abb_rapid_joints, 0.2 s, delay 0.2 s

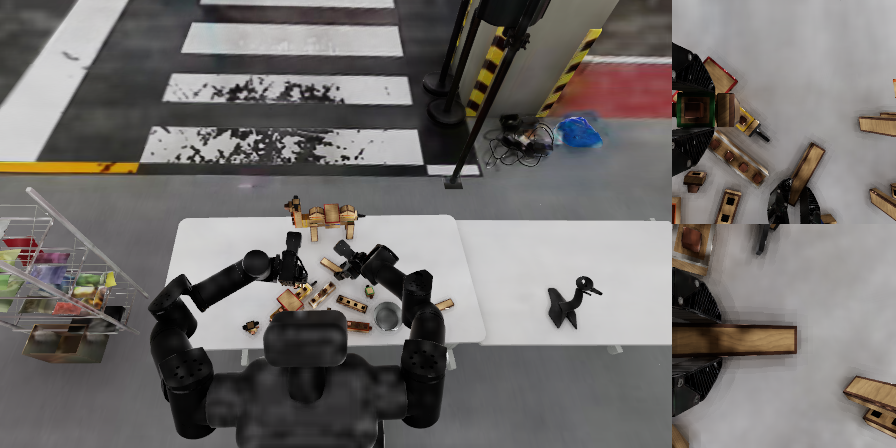R joints -59 -20 90 -46 -51 25 19, 552 -106 20, 30 39 -87, 79 -61 0, 31. L joints -58 34 -69 -100 131 37 81, 435 65 210, 26 -4 -97, -13 -99 0, 31. Camera -94 -38 1429, 53 -4 -85, -4 -100 2
T_ROB_R: MoveAbsJ [-58.9,-19.9,89.7,-46.1,-51.5,24.5,19.0], vmax, fine, tool0;
T_ROB_R: g_MoveTo 30.8;
T_ROB_L: MoveAbsJ [-57.8,33.9,-69.3,-99.8,131.0,37.3,81.3], vmax, fine, tool0;
T_ROB_L: g_MoveTo 31.1;

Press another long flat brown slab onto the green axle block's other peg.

T_ROB_R: MoveAbsJ [-61.6,-32.0,87.7,-67.3,-57.2,33.0,10.7], vmax, fine, tool0;
T_ROB_R: g_MoveTo 16.6;
T_ROB_L: MoveAbsJ [-64.8,26.1,-74.9,-92.0,133.7,34.5,80.7], vmax, fine, tool0;
T_ROB_L: g_MoveTo 16.0;
